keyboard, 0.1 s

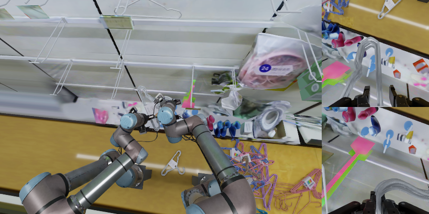R 3 927 423, 11 78 62, -96 24 -12, 9. L -158 992 329, 21 91 36, -95 27 -15, 35. Camera 1883, -7 92 38, 100 8 0

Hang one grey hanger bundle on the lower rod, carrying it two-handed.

R> x9 L> d1 f1 x1
